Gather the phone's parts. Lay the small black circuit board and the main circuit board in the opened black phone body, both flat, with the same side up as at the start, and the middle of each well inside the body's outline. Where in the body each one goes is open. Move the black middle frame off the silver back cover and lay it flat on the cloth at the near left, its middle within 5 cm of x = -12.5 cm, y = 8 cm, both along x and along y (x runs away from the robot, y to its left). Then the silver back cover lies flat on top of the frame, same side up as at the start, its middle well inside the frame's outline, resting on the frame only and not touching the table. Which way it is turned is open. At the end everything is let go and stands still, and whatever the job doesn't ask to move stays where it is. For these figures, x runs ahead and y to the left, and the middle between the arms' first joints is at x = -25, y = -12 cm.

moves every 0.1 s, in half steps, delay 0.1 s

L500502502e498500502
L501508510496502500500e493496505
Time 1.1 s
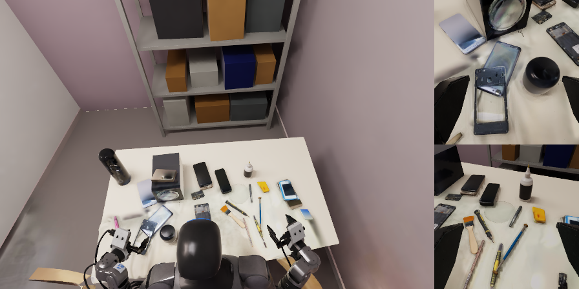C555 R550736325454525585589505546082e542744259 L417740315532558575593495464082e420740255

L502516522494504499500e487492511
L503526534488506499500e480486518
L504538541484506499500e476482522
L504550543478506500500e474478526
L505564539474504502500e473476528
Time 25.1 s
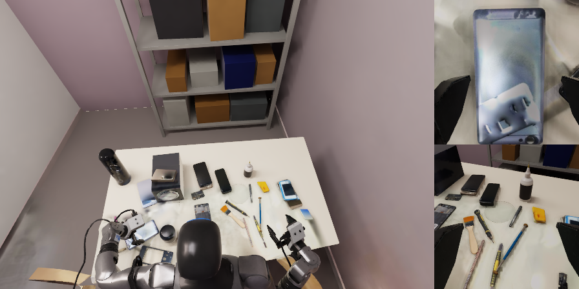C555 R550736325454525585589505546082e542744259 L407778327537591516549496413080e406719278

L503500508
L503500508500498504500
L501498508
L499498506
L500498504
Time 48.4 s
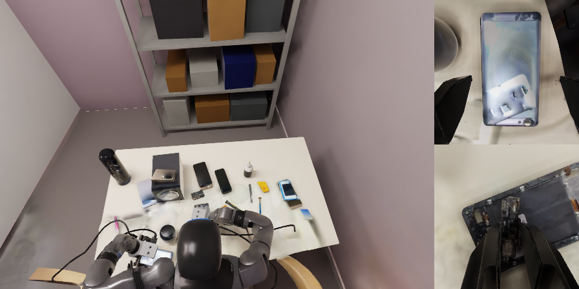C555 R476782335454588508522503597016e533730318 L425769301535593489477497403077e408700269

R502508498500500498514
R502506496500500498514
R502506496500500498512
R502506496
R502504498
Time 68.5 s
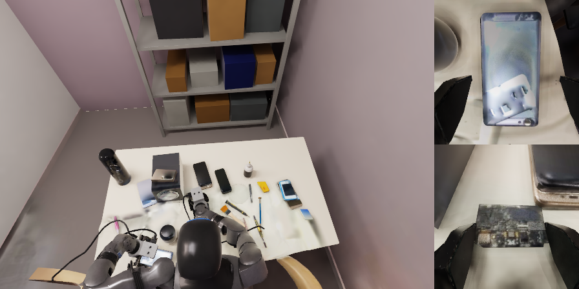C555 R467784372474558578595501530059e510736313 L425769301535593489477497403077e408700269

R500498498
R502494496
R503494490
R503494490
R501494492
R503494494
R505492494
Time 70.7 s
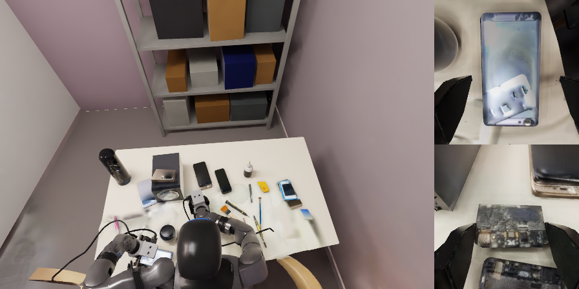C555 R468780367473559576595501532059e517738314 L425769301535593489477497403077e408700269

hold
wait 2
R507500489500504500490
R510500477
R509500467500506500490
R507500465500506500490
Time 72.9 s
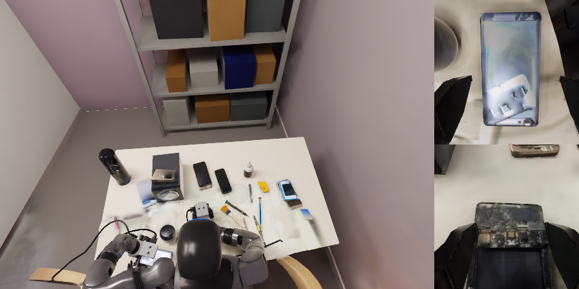C555 R474780353484559579598501519059e524743307 L425769301535593489477497403077e408700269

R501506484500502500490
R497504484
R499504484
R497504484
R497508488
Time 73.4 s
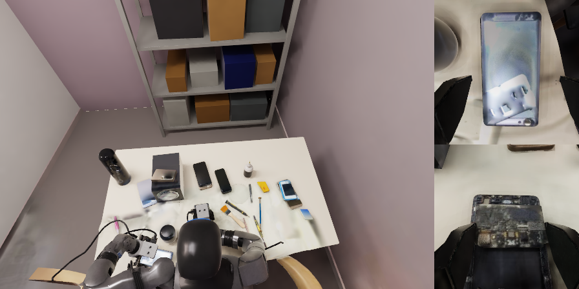C555 R475781351485559579598501517059e524744306 L425769301535593489477497403077e408700269

R499510492
R499514494
R497512492
R497508492
R495504491
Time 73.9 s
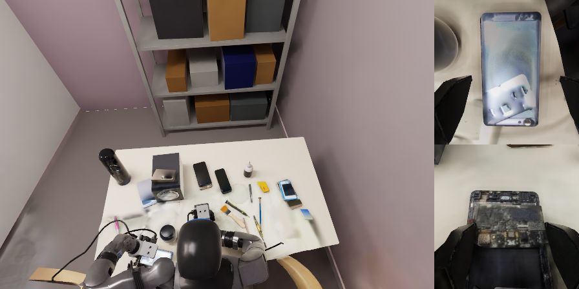C555 R476782351486559580599501517059e524745305 L425769301535593489477497403077e408700269

R495504491
R495504491
R495504491
R497502494
R498502496
hold
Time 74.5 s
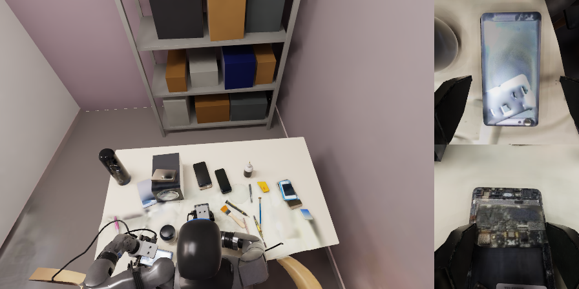C555 R475783350485559580598501518059e524745305 L425769301535593489477497403077e408700269

hold
R498500498500500500514
R498500498500502500513
R498500500500502500510
hold
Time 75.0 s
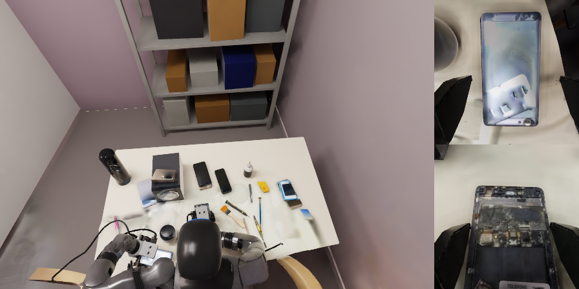C555 R475783349484559579598501518070e524745305 L425769301535593489477497403077e408700269

R504500502
hold
hold
R502488500500500500511
R502476500500498500511
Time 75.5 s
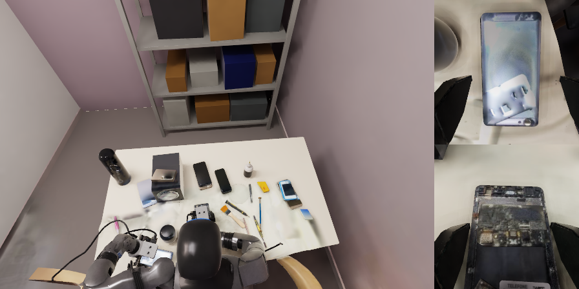C555 R475783349485559580598501518073e524745305 L425769301535593489477497403077e408700269

R502466500500498500507
R502464500
R500472498
R504474496500492502500
R511472495500486502500
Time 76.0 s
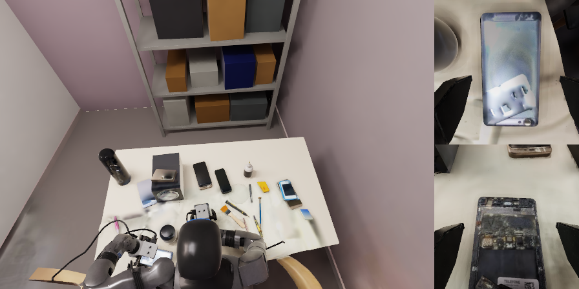C555 R475777349484558580598501519081e526743307 L425769301535593489477497403077e408700269

R515468493500482502500
R509466491498480502500
R505470490498482502500
R503482494498490502500
R498492498
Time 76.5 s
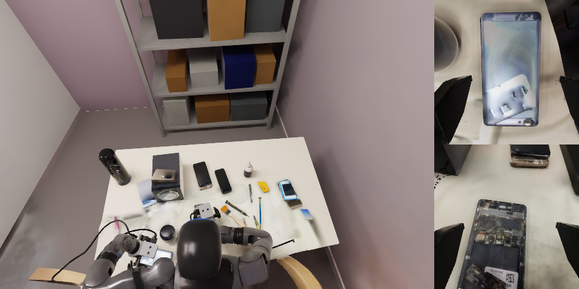C555 R478771348475558578595500530081e533740308 L425769301535593489477497403077e408700269

R498496502
R500496502
R500496502
R500496502
hold
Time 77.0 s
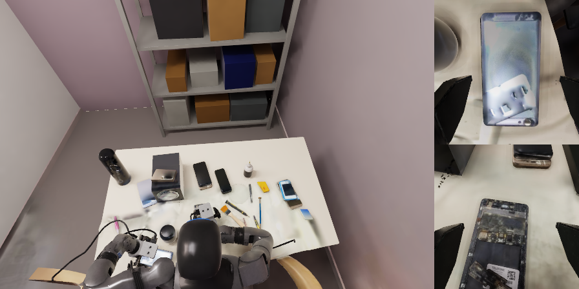C555 R478770347474558577595501531081e534740309 L425769301535593489477497403077e408700269

hold
hold
hold
hold
hold
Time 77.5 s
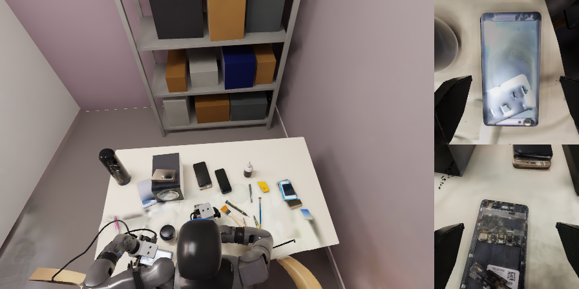C555 R478770348474558577595502531081e534740309 L425769301535593489477497403077e408700269

hold
hold
hold
hold
hold
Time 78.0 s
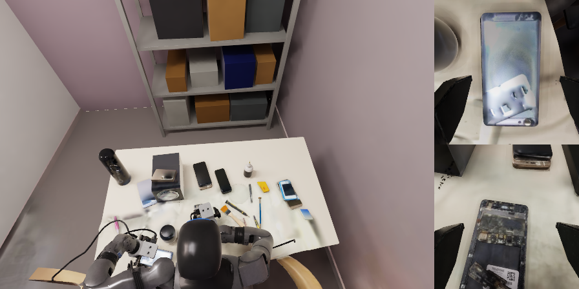C555 R478770348474558577595502531081e534740309 L425769301535593489477497403077e408700269

hold
hold
hold
hold
hold
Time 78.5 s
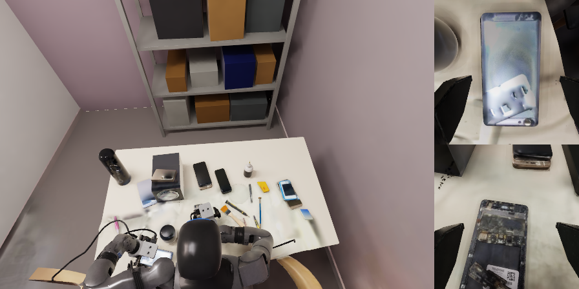C555 R478770348474558577595502531081e534740309 L425769301535593489477497403077e408700269

done
